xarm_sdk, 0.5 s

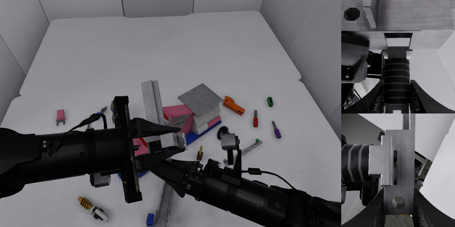R 198 37 317, 47 88 -3, 48 -28 -83, 26. L 202 18 385, 23 -94 -25, 89 9 45, 24. Camera 7 37 688, 63 -5 -77, -8 -100 0
right.set_servo_cartesian([197.8, 36.7, 317.0, -91.8, -33.4, -26.9])
right.set_gripper_position(215)
left.set_servo_cartesian([201.7, 17.7, 384.7, 119.1, 59.0, 39.0])
left.set_gripper_position(199)

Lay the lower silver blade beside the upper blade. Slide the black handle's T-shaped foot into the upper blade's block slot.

right.set_servo_cartesian([198.0, 36.9, 317.8, -91.7, -33.3, -27.0])
right.set_gripper_position(0)
left.set_servo_cartesian([204.4, 25.9, 381.4, 119.7, 59.5, 40.1])
left.set_gripper_position(0)
